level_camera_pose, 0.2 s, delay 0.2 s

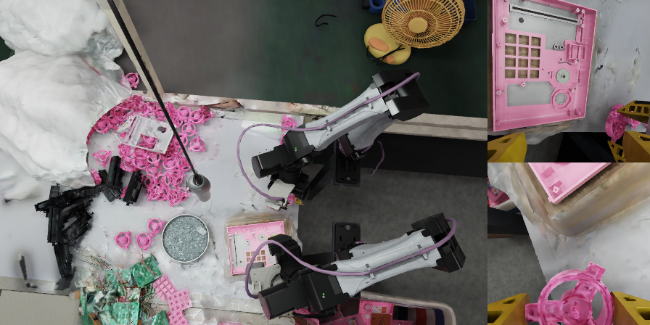R 129 1027 189, 4 89 -46, -88 25 40, 51. L 83 928 25, -30 85 42, -21 -49 84, 62. Camera 1088, 0 96 27, 100 0 0
R532757297504589454412525540051 L521732256470585542479451584062

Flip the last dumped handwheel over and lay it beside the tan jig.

R530762296493592461401499516041 L520732256469585542479451584063
